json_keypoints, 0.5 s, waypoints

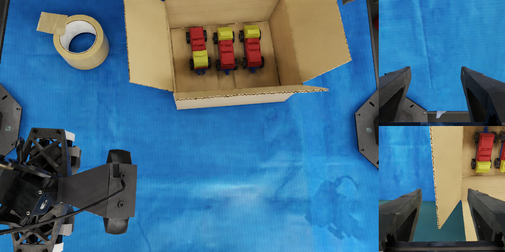R 148 -248 292, 1 2 -100, -10 99 2, 41. L -134 183 209, -1 1 -100, -100 1 1, 42. Camera -135 11 681, 21 -2 -98, 1 -100 2
{"right": {"points": [146.8, -250.8, 412.2, 151.6, -278.8, 291.7, 145.3, -217.7, 292.8]}, "left": {"points": [-133.2, 182.2, 329.4, -165.3, 183.5, 209.6, -103.0, 183.1, 209.1]}}

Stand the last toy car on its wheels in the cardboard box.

{"done": true}
